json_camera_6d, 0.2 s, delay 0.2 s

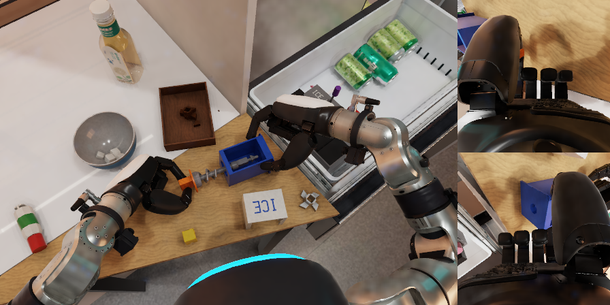R 60 -8 610, -86 47 18, -38 -84 38, 53, tips -66 65 189, -70 137 195, -56 85 122, -74 95 117, -93 101 109. L -83 67 620, 79 4 61, 34 80 -49, 12, tips -24 -81 192, -25 -114 197, -29 -83 134, -49 -88 131, -70 -93 128. Camera 630, 0 -41 -91
{"right": {"position": [0.060, -0.008, 0.610], "rotation": [-0.329, -0.262, -0.907, -0.380, -0.843, 0.381], "gripper": 0.053, "thumb": [-0.066, 0.065, 0.189], "index": [-0.070, 0.137, 0.195], "middle": [-0.056, 0.085, 0.122], "ring": [-0.074, 0.095, 0.117], "little": [-0.093, 0.101, 0.109]}, "left": {"position": [-0.083, 0.067, 0.620], "rotation": [0.510, -0.598, -0.618, 0.343, 0.801, -0.492], "gripper": 0.012, "thumb": [-0.024, -0.081, 0.192], "index": [-0.025, -0.114, 0.197], "middle": [-0.029, -0.083, 0.134], "ring": [-0.049, -0.088, 0.131], "little": [-0.070, -0.093, 0.128]}}

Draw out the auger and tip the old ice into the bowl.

{"right": {"position": [0.060, -0.008, 0.610], "rotation": [-0.328, -0.262, -0.908, -0.380, -0.843, 0.380], "gripper": 0.038, "thumb": [-0.066, 0.065, 0.189], "index": [-0.070, 0.136, 0.195], "middle": [-0.056, 0.085, 0.122], "ring": [-0.074, 0.095, 0.117], "little": [-0.093, 0.101, 0.109]}, "left": {"position": [-0.072, 0.062, 0.621], "rotation": [0.509, -0.607, -0.610, 0.344, 0.793, -0.502], "gripper": 0.000, "thumb": [-0.024, -0.080, 0.192], "index": [-0.025, -0.114, 0.197], "middle": [-0.029, -0.083, 0.134], "ring": [-0.049, -0.088, 0.131], "little": [-0.070, -0.093, 0.128]}}
